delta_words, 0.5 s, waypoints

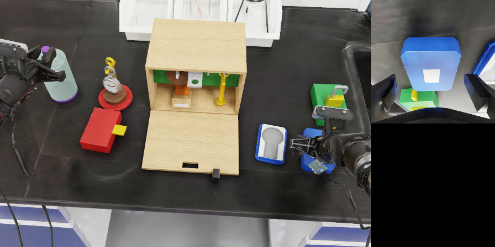R 329 769 448, 11 85 51, -98 -1 21, 88. L -345 639 653, 24 19 95, -97 -2 25, 20. Camera 816, 0 82 57, 100 0 0

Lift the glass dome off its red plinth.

R right 0 open 1 L left 9 down 10 tipnear 2 ccw 2 tipright 1 close 20
